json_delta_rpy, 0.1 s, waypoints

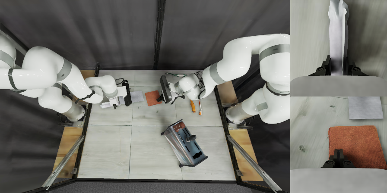R 105 -32 24, -15 66 -74, 98 22 0, 0. L 75 277 20, -1 6 -100, 98 21 0, 27. Camera -276 66 880, 43 0 -90, 1 -100 0

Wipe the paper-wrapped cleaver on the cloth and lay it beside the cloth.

{"right": {"position": {"x": 0.0, "y": -2.6, "z": -2.1}, "rotation": {"roll": -0.4, "pitch": 0.0, "yaw": 0.0}}, "left": {"position": {"x": 3.0, "y": -30.8, "z": 18.6}, "rotation": {"roll": -0.7, "pitch": -0.2, "yaw": -0.1}, "grip": 0.00}}
